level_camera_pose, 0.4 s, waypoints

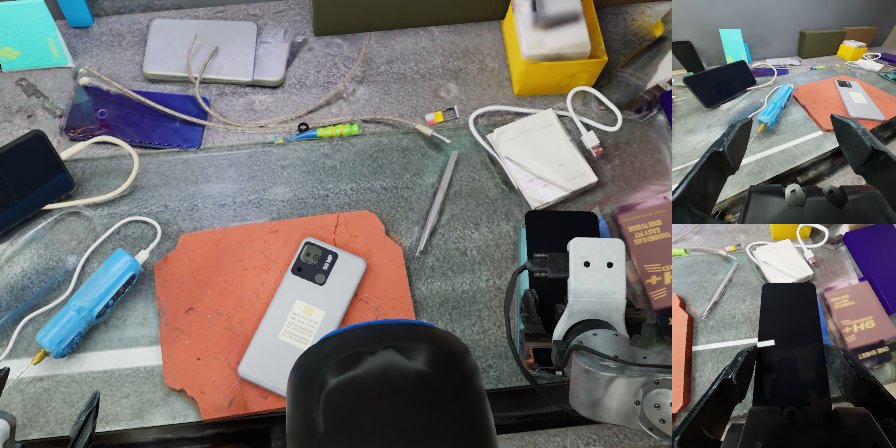R 230 823 311, 6 72 69, 100 -4 -5, 72. L -259 786 206, 27 27 93, 96 -2 -27, 82. Camera 882, 0 90 43, 100 0 0
R557706328506572569600496495072 L435696302527527593596498473082

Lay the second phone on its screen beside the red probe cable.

R537696333465546582591536518031 L435696302527527593596499472082
